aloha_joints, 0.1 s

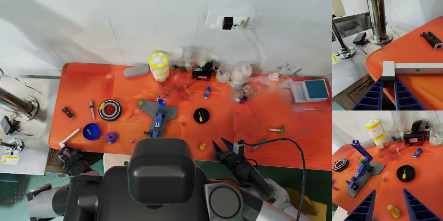R joints 73 -75 -10 -139 -48 -22 -77, 225 -278 214, 82 42 -39, 32 -90 -30, 50. L joints 2 56 -64 -89 -50 84 -54, 234 518 19, 69 68 -26, 69 -72 -3, 20. Camera 41 -34 1244, 31 0 -95, -1 -100 0
[0.033, 0.969, -1.114, -1.559, -0.868, 1.474, -0.946, 0.19, 1.275, -1.311, -0.173, -2.422, -0.841, -0.392, -1.337, 0.48]

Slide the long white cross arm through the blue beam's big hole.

[0.060, 1.090, -1.099, -1.780, -0.824, 1.515, -0.847, 0.00, 1.275, -1.311, -0.173, -2.422, -0.841, -0.392, -1.337, 0.48]
